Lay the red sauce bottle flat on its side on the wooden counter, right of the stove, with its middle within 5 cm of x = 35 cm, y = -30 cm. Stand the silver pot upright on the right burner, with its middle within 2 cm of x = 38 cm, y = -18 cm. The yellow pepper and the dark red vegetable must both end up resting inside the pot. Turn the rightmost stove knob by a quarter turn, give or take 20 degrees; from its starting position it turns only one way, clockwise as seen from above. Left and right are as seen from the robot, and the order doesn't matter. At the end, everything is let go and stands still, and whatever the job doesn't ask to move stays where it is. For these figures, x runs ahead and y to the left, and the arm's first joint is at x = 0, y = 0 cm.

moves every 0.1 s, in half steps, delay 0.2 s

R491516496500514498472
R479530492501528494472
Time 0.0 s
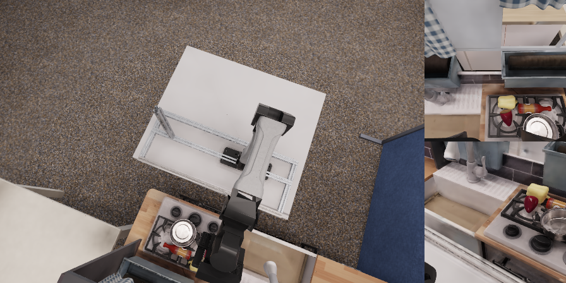C575 R502699214475571434406500535075

R465560489505558487487
R455592491510582480508
R450612495509600473500
R451614501507610473500
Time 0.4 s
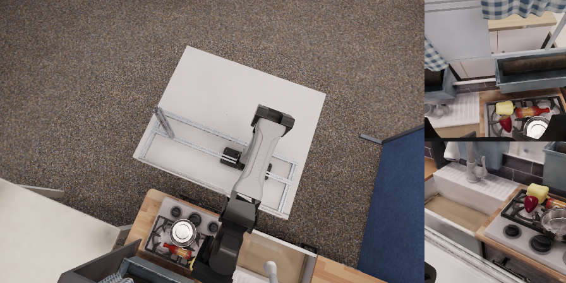C575 R499700211467568435412503548047

R454608505501614474500
R456602504496616477500
R457594502492616480500
R456584496485616485500
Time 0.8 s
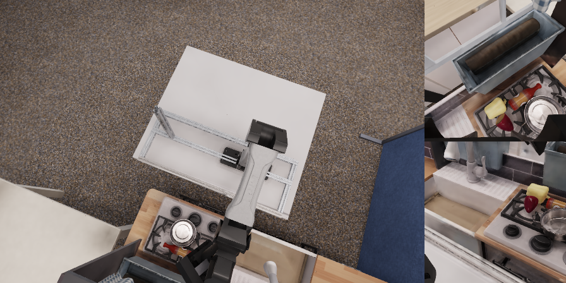C575 R491714209449576459448511585046

R458578488480612490500
R460580488477608494500
R469572492480586496500
R478560498484566499500
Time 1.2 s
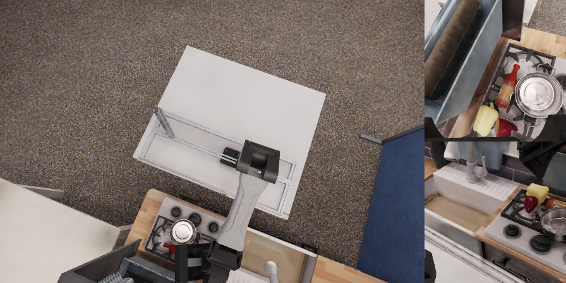C575 R486728209442580488501516599046

R485536501489542502500
R489520502495524503500
R493514505502514502500
R497516507504508501500
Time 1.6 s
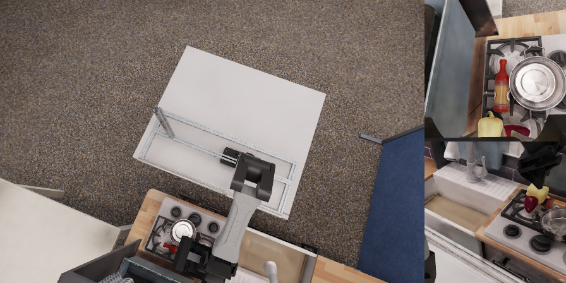C575 R484735208441581499531524592046

R497518507506506499500
R498520510506504499500
R498518508506502499500
R501510506
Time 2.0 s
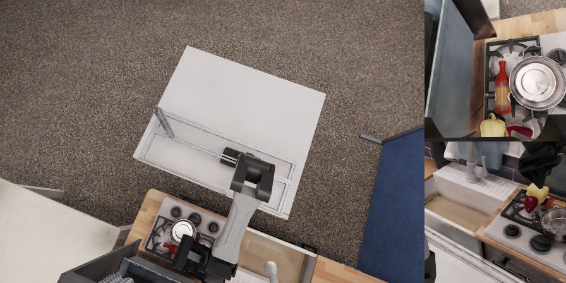C575 R483735208440580500534525591046

R501506506
R501504504
R502504502
R502504502
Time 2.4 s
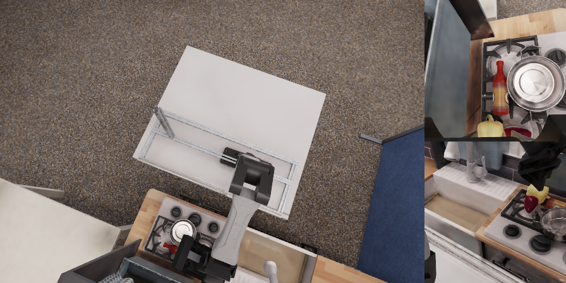C575 R483737208440580502535523591046

R502504502
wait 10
R491518504502500498500
R480534506507500497500
R470554508509502494500
R463564513512502492500
R469560510510502492500
R478552506507498493500
R487538502505498495500
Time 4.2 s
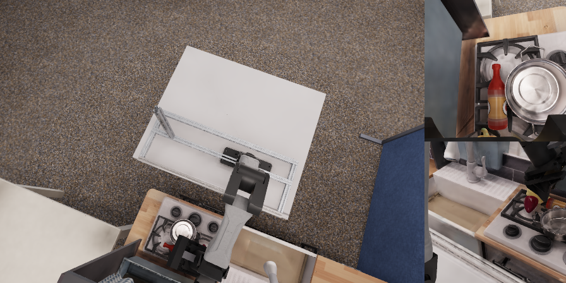C575 R478745210442581508537518591046

R490528500503498494500
R494518501
R494508497
R497502495496498497495
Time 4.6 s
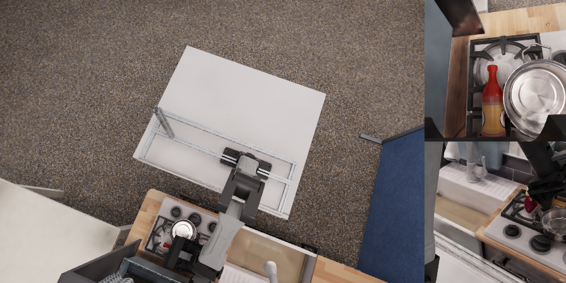C575 R476752211444582511537513592046

R495500493496498499495
R497500495496498499490
R495500493494502499490
R495498493494502499490
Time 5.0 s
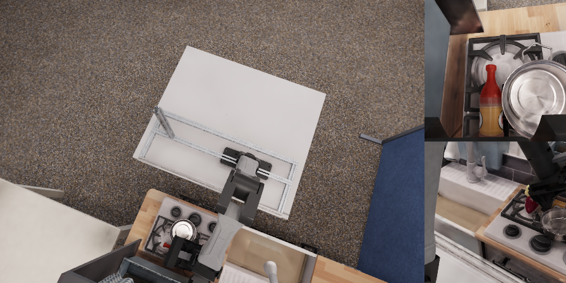C575 R476752211444582512536511593038

R496498491494502499490
R495498493494502499490
R493498493494502499505
R496498491494502499500
